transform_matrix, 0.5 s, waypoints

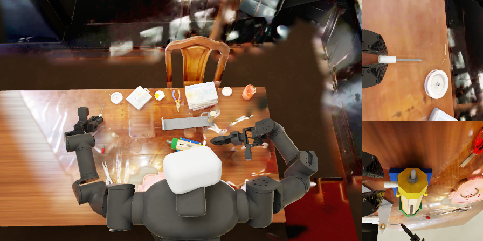R 329 -162 79, -1 88 -48, 14 48 87, 21. L 516 530 34, 66 -10 -75, -16 -99 0, 12. Camera 28 25 1325, 33 0 -94, -2 -100 0
right matrix: -0.990 0.139 -0.008 0.329 0.060 0.478 0.876 -0.162 0.126 0.867 -0.482 0.079; gripper: 0.021
left matrix: 0.737 -0.157 0.657 0.516 -0.119 -0.988 -0.102 0.530 0.665 -0.003 -0.747 0.034; gripper: 0.012

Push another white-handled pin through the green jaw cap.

right matrix: -0.990 0.140 -0.010 0.329 0.059 0.479 0.876 -0.162 0.127 0.867 -0.482 0.079; gripper: 0.022
left matrix: 0.470 -0.476 0.743 0.600 -0.381 -0.869 -0.316 0.366 0.796 -0.135 -0.590 0.120; gripper: 0.000
